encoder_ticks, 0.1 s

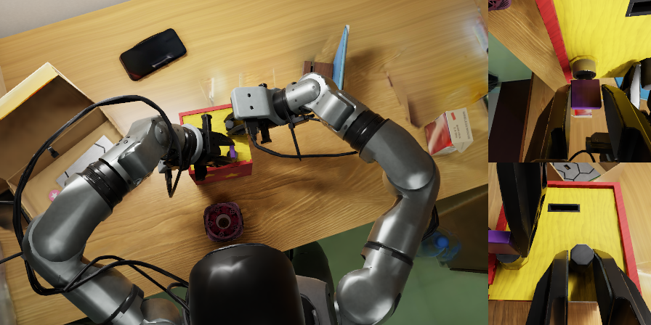R joints -89 -50 80 19 65 9 56, 319 -1 140, -3 81 -58, 100 4 0, 15. L joints -124 57 -110 -5 106 -24 47, 267 7 158, -3 -59 -80, 100 -4 -1, 21. Camera 97 10 942, 19 -3 -98, -15 -99 0
1035,1474,2956,2263,2784,2147,2683,15,635,2693,793,1992,3250,1773,2582,21

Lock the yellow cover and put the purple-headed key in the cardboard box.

1037,1478,2957,2258,2784,2148,2674,0,617,2692,774,1991,3237,1783,2582,0
